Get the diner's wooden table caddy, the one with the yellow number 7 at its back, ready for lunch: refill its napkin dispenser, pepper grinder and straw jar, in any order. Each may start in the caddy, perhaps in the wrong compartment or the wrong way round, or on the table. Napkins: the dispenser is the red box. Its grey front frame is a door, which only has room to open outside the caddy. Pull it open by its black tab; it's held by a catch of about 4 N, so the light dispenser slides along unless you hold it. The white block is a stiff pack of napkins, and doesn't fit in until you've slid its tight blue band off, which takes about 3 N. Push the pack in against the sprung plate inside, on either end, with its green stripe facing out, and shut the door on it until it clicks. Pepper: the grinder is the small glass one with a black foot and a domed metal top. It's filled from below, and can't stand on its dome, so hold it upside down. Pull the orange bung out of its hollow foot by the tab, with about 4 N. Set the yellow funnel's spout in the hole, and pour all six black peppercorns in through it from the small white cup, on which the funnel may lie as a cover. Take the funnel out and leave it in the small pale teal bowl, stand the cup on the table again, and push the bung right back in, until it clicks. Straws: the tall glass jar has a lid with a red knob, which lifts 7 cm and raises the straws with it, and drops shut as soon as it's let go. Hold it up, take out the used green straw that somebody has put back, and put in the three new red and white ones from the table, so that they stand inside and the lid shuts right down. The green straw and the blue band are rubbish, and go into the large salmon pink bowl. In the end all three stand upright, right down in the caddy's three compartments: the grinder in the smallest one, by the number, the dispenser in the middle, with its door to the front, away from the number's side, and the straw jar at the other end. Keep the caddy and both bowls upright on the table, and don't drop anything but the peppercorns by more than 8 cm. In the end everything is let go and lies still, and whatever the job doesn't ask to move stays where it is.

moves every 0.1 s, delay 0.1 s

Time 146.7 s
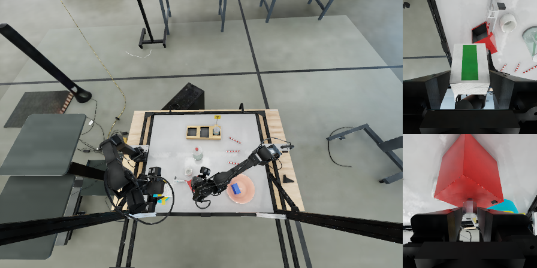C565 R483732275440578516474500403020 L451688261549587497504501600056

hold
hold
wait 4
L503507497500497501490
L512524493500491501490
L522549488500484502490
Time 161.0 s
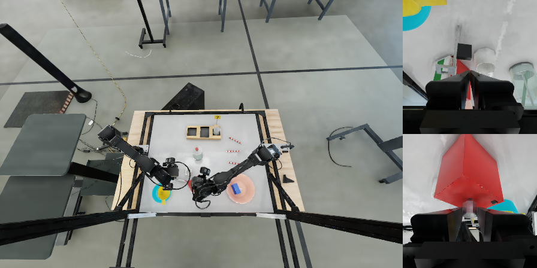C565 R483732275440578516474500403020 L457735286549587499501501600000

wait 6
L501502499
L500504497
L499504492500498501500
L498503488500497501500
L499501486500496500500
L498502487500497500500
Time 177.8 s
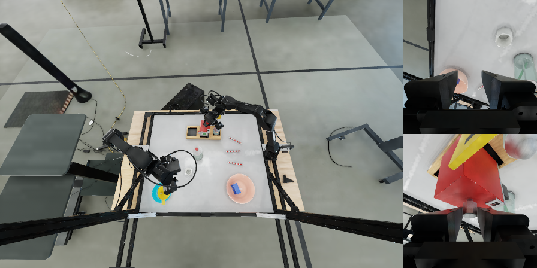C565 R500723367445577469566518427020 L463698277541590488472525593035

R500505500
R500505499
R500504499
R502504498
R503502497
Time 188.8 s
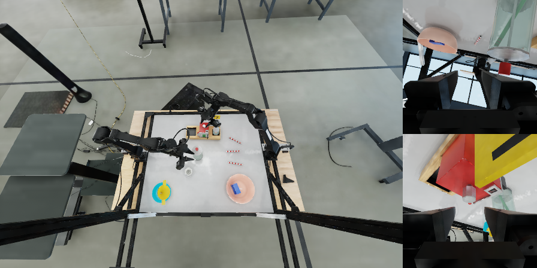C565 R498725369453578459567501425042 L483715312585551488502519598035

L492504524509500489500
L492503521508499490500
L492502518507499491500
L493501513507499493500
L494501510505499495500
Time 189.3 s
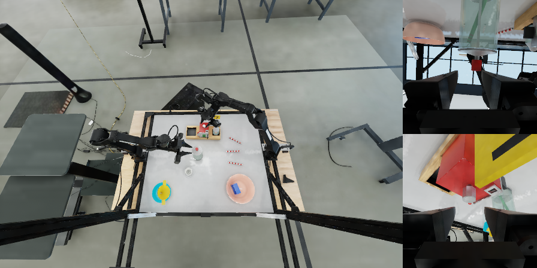C565 R498725369453578459567501425042 L479717322593537495504505600035

L496500505503500497500
L498500502
hold
hold
hold
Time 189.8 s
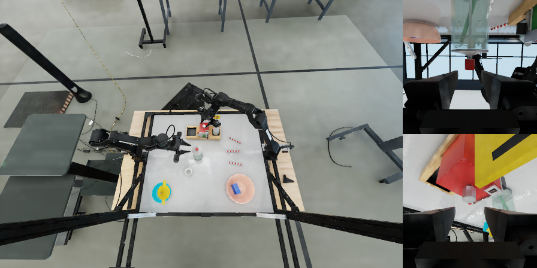C565 R498725369453578459567501425042 L478717325594534496503501600035

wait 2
L506501500500500500507
L512501500500500500507
L515502499
L515503499
L511502499
L511503500
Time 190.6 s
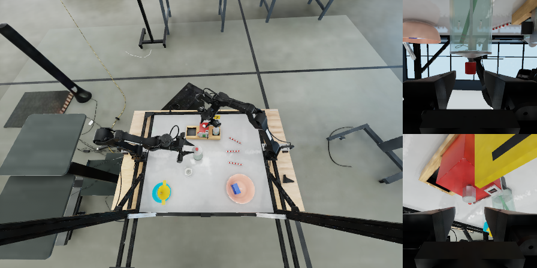C565 R498725369453578459567501425042 L483718324594534496504501600042

L513504500
L515505500
L510503500
L506501500
L504501500
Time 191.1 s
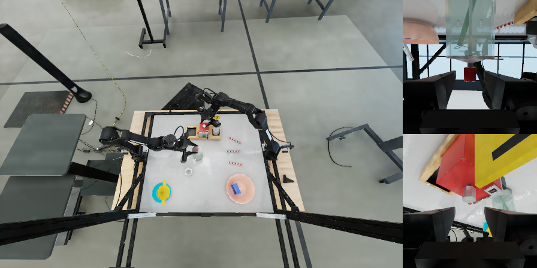C565 R498725369453578459567501425042 L488720324594534496504501600042

L503500499500500499460
L501501500500500499460
L500501500500500500472
L500501500500500501483
L500501500500500500483
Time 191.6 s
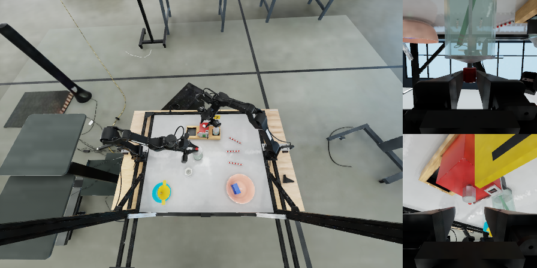C565 R498725369453578459567501425042 L489720324594533496504501600019

L500501500500500500483
L499492500
L500483501
L500478500
L500477499
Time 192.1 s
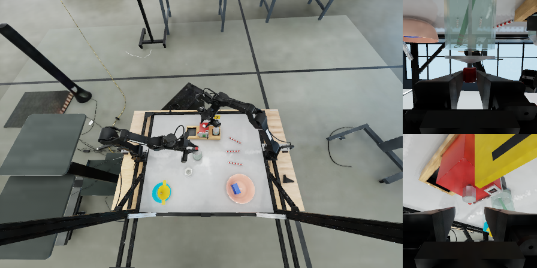C565 R498725369453578459567501425042 L489717324594534496504501600019

L500477500
L500477500
L500476500
L500476500
L500485500
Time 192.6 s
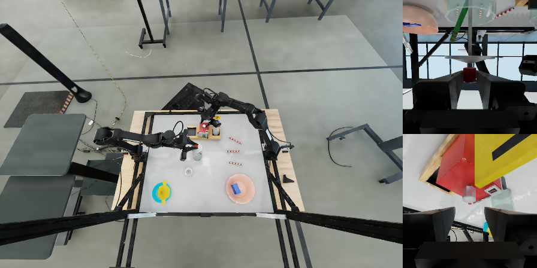C565 R498725369453578459567501425042 L489706324594534496504501600019

L500494500
L500498500
L500498499
L500498499
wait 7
R501482491505499498485
R501465481510499497485
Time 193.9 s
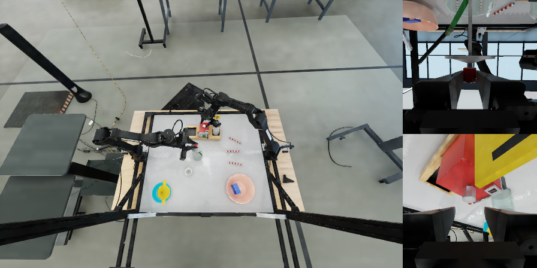C565 R498725369453579460567502426040 L489704324594534496504501600019

R500472485507499499490
R500490495
R500501502
hold
hold
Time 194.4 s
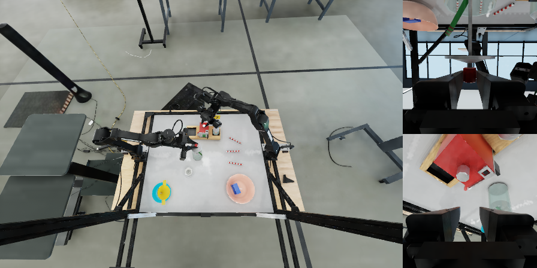C565 R498717364455582465568506426027 L489704324594534496504501600019

hold
R499499497502500500500
R496498488505500500500
R493494477510499501500
R490490465515498502500
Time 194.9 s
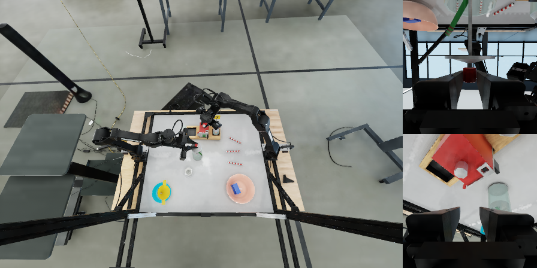C565 R497716361455584469568510427027 L489704324594534496504501600019

R489486457518499504500
R490481450520500508500
R494475447519502512500
R498470444517504516500
R504467445514505519500
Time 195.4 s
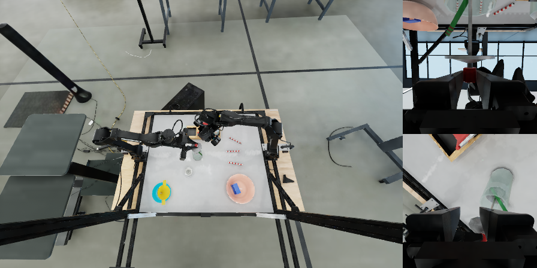C565 R493705334441581498563544436027 L489704324594534496504501600019

R511466448510506521500
R515467453507506521500
R519470460503505519500
R519474469501505517500
R516481479499504513500
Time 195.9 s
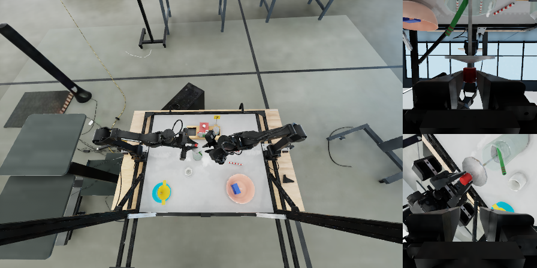C565 R499691313419558511540568439027 L489704324594534496504501600019

R510489488499502508500
R505496497499501503500
hold
hold
hold
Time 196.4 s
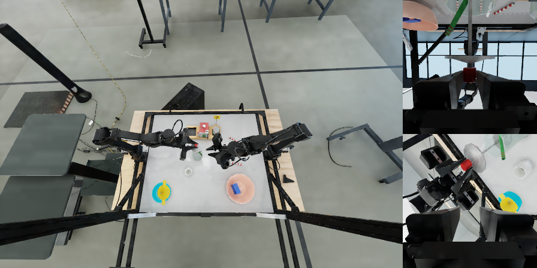C565 R503687309414550513532571437027 L489704324594534496504501600019

hold
R494520502501502498500
R485563509501507493500
R485598517502510489500
R492586517502509490500
R499541509501504495500
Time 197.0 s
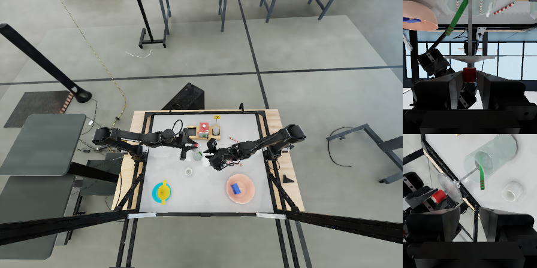C565 R499713313422558522533569435027 L489704324594534496504501600019

R500507501
hold
hold
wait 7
R495504502
R491507504
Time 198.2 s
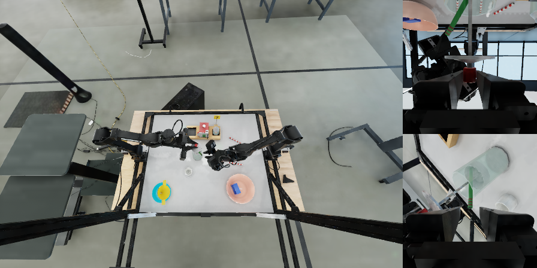C565 R498719315423560524533568435027 L489704324594534496504501600019

R488509504
R488509503
R491506502
R494503501
R496503501
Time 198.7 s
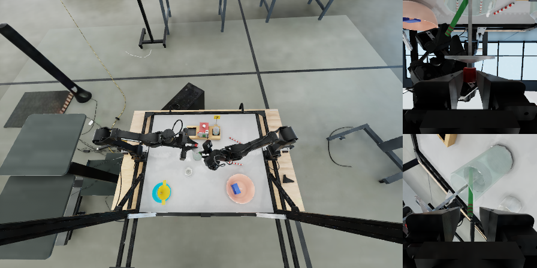C565 R494722316423560524533568434027 L489704324594534496504501600019

R498502501500500500472
R499501501500501500472
R500501499500500500485
R500500499501500500493
R500500500500500500493
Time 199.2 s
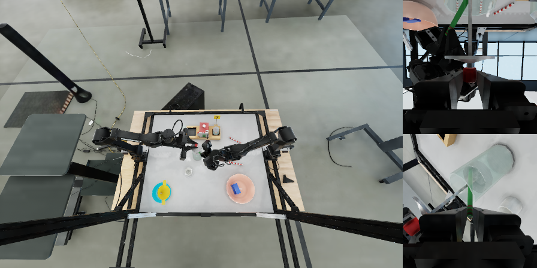C565 R493723316423560524533568434007 L489704324594534496504501600019

R500499500500500500493
R502496497
R504491493
R505488492
R505488491
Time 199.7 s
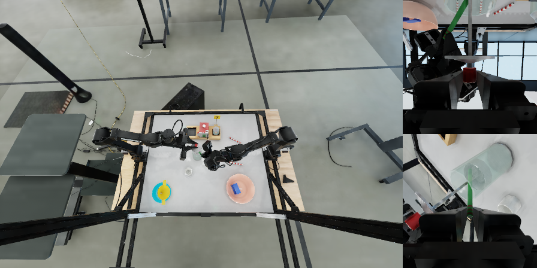C565 R494721315424560524533568435007 L489704324594534496504501600019

R505488492
R504488492
R504490493
R503493494
R503494495 L500501501
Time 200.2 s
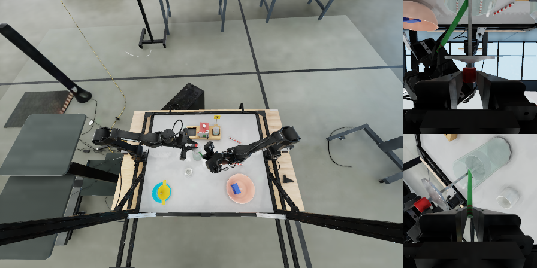C565 R496716311424560524533568435007 L489704324594534496504501600019

R503493495 L500503500
R503493495 L500503500
R502493495 L500503500
R502494496 L500504500
R502494496 L500504500
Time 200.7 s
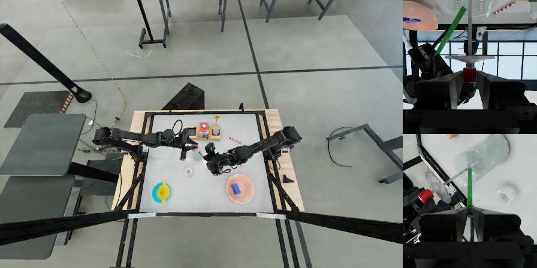C565 R497713309424560524533568435007 L489704324594533496504501600019

R502495497 L500503500
R502495497 L500502500
R502495497 L500503500
R502496497 L500503500
R501496497 L500503499
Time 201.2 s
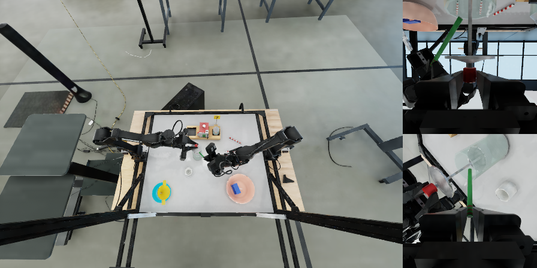C565 R498710307424560524533568435007 L489705324594533496504501600019

R501495497 L500502500
R501495497 L500503500
R502496497 L500503500
R502496498 L500503500
R502496497 L500502500
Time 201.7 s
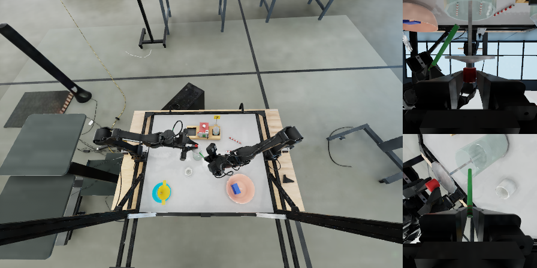C565 R499709306424560524533568435007 L489706324594533496504501600019

R501496497 L501502499
R501497497 L500503500
R501498499 L500502500
hold
hold
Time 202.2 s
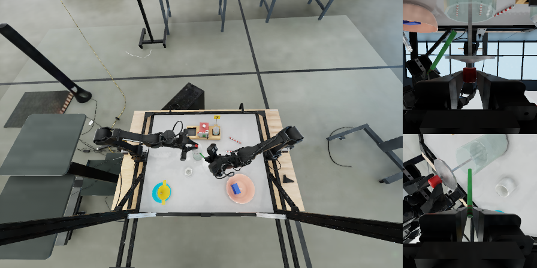C565 R500707305424560524533569435007 L489707324594533496504501600019

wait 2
R503501494498499499493
R511505481492496496493
R524509464485493492493
R539512450480491488493
R553515442477491483493
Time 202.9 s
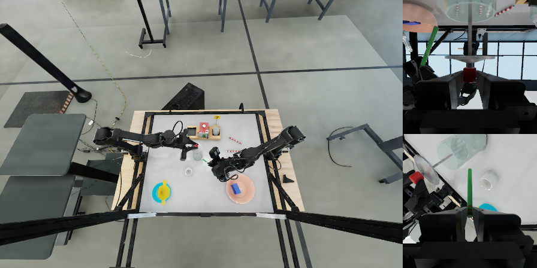C565 R507709295427568511542556429007 L489707324594533496504501600019

R566515441475492478493
R577513446476494474493
R582510455480496471493
R580505466484498471493
R572502477488500474493
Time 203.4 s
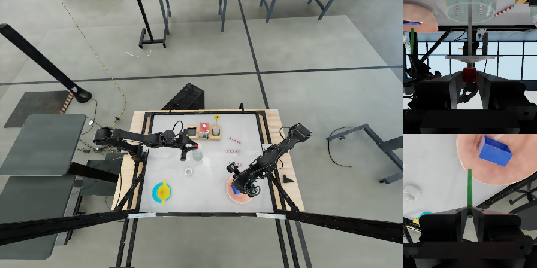C565 R543715269461589475561505421007 L489707324594534496504501600019

R556500485492501479493
R535500492496501487493
R514500498498500495493
R503500500
hold
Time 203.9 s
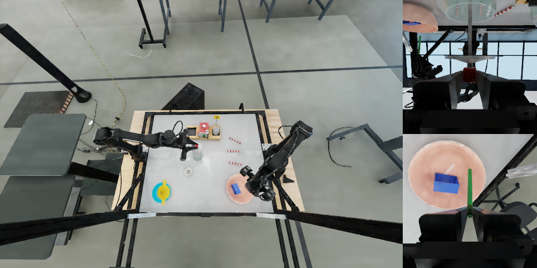C565 R562714264483593466558481421007 L489707324594534496504501600019

hold
hold
R499503500501499499493
R495511502501496497493
R490522504501492495493
R488531508501489493493
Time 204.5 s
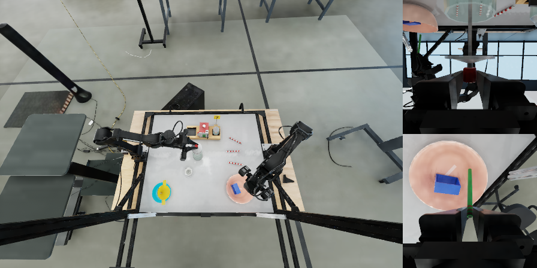C565 R561717265487593466561481423007 L489707324594534496504501600019

R487535510499488492493
R488534511497489492493
R490531511496490493493
R492524510496492494493
R496515507497495496493
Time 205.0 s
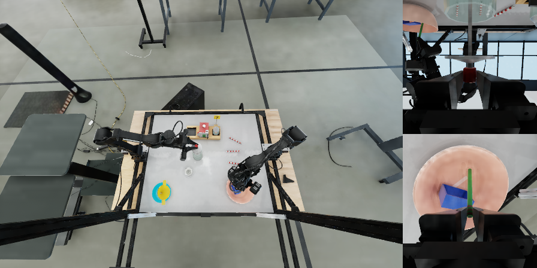C565 R555733270506592462571470436007 L489707324594534496504501600019

R498506503
R500502500
hold
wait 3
R502500498
R503500496
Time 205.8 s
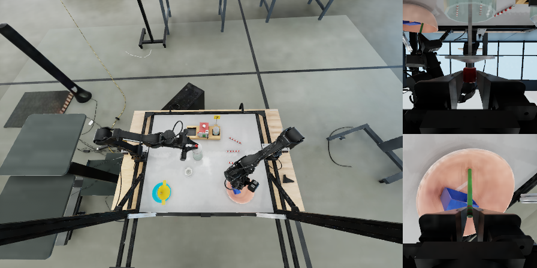C565 R555736271509591461572467439007 L489707324594534496504501600019

R502500497500500500520
R501500499500500500520
R500499500500500500516
hold
hold
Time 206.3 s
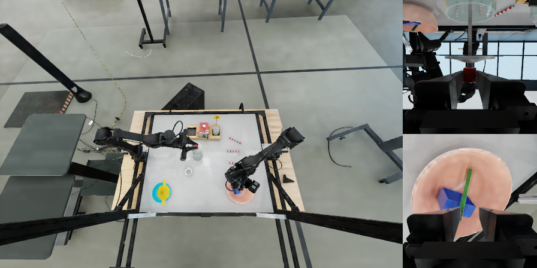C565 R556736270510591461572466439026 L489707324594534496504501600019

hold
hold
R500487500
R500475500
R498473504501503499500
R498479509503505496500
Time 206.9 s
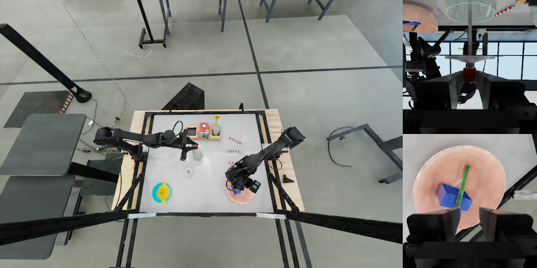C565 R555730270510592461572466439026 L489707324594534496504501600019

R498489507502504497500
R499497502
hold
hold
hold
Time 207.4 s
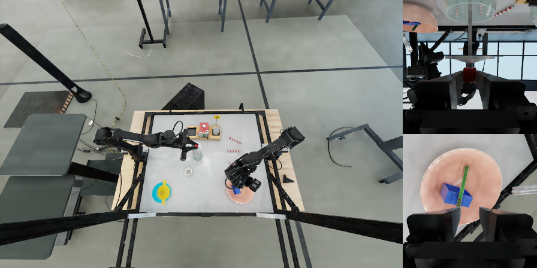C565 R555725272510592462568466435026 L489707324594534496504501600019

hold
R497504505503503498500
R488514518508512492500
R478527535515524484500
R474536551521533478500
R477540561524537474500
R483540566525537474500
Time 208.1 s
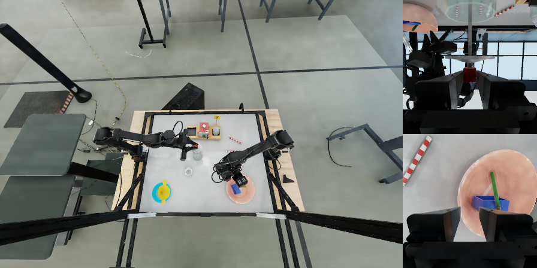C565 R545737287522595479533472410026 L489707324594534496504501600019

R491536561522534475500
R498528550518526480500
R501517531511516487500
R501507512504506495500
R500502502
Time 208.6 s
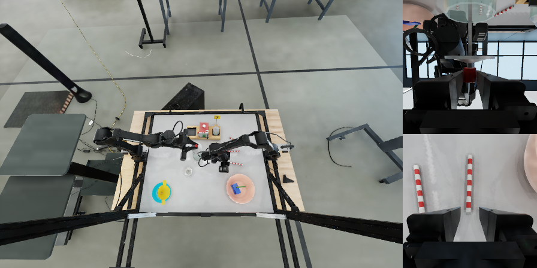C565 R542751311546588492484500401026 L489707324594534496504501600019

hold
hold
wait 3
R502502500
R504504500
R506509499
